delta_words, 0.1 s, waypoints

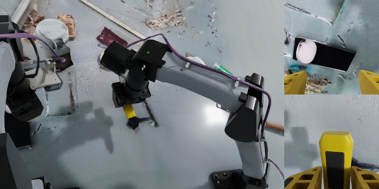R 88 615 306, -6 100 3, 93 4 36, 30. L -182 564 247, 1 100 -1, 61 -1 -79, 60. Camera 697, 20 86 47, 97 -23 0

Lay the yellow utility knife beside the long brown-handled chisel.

R right 81 down 5 near 6 tipnear 2 ccw 8 tipright 4 close 30 L right 3 tipaway 0 open 1
